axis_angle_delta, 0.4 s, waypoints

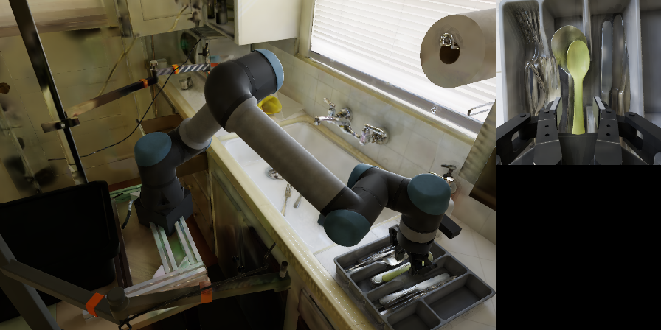R 33 -784 249, 22 -8 -97, -63 -77 -8, 38. Camera -634 -672 942, 72 38 -58, 46 -89 0

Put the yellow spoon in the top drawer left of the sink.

position: 4.1 -4.3 0.1; rotation: -0.13 -0.96 0.23 13.7; gripper: 3.8
